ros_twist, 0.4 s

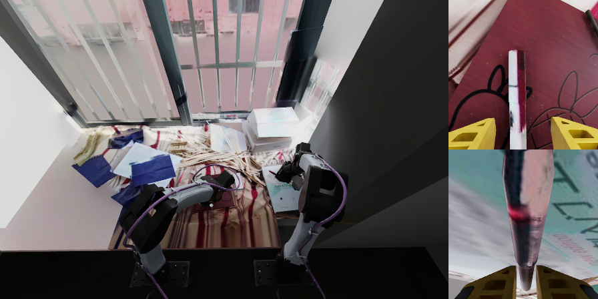R 399 -290 39, 28 30 -91, -78 62 -4, 10. L 299 73 38, 38 29 -88, 62 -78 1, 39. Camera -54 -26 821, 63 1 -78, -1 -100 -2

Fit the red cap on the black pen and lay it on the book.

right_twist: {linear: {x: 0.000, y: 0.001, z: -0.007}, angular: {x: 0.00, y: -0.01, z: 0.02}}
right_gripper: {position: 0.035}
left_twist: {linear: {x: -0.001, y: -0.002, z: 0.000}, angular: {x: 0.00, y: 0.00, z: -0.01}}
left_gripper: {position: 0.038}
